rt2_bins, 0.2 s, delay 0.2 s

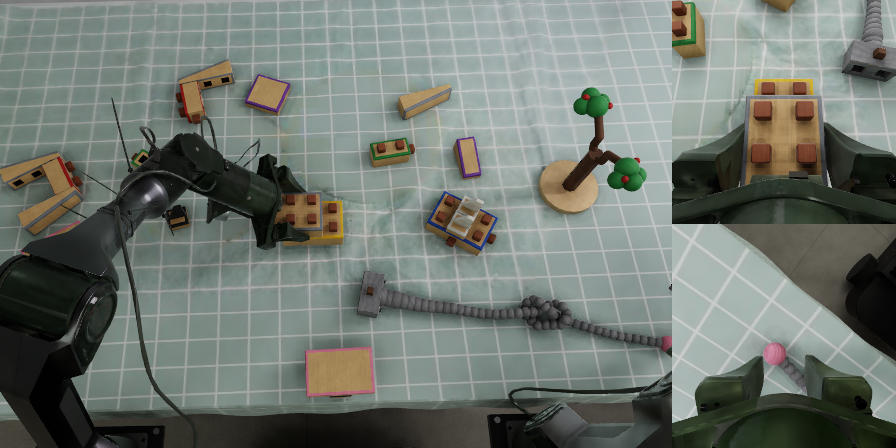R 131 -507 62, 0 0 -100, -61 80 0, 35. L 345 34 59, -2 -64 -77, -100 0 2, 63. Camera 3 -12 856, 38 -1 -93, -3 -100 0

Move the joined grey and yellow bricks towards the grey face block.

0 128 128 128 128 128 128 164 128 128 124 128 128 128 198
